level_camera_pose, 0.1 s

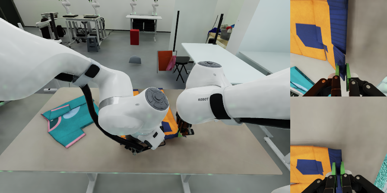R 176 508 390, -5 100 0, 17 1 -99, 12. L -55 525 350, -26 93 26, 17 31 -93, 12. Camera 578, 2 61 79, 100 -3 0
R544627347495600500517501401012 L486631337474593526517531407012

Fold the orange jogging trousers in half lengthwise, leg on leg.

R544627347494600500517501401000 L486632337474593526517531406000
